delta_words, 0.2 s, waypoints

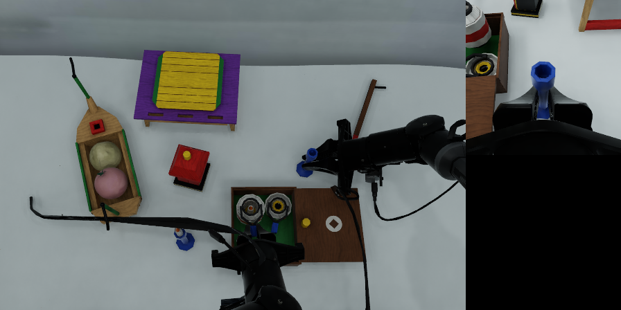R 153 748 272, -76 64 8, 10 0 99, 11. L 37 708 126, -5 77 64, 100 -1 8, 10. Camera 791, 0 93 36, 100 0 0

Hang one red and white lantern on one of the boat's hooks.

R close 11 L left 6 up 40 away 5 tipnear 2 ccw 5 tipright 3 close 10
